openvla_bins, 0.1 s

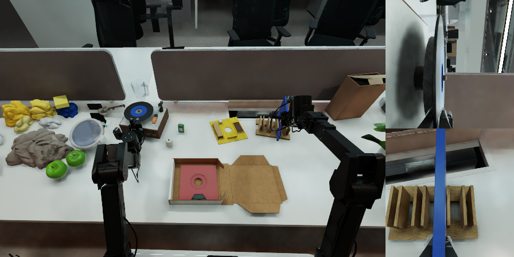R 428 -41 910, 16 -5 99, 98 16 -15, 8. L -273 -38 992, -10 -74 67, -2 -67 -74, 3. Camera 819, -2 -66 -75

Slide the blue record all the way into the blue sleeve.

127 127 120 130 128 128 0 128 125 124 128 128 128 0
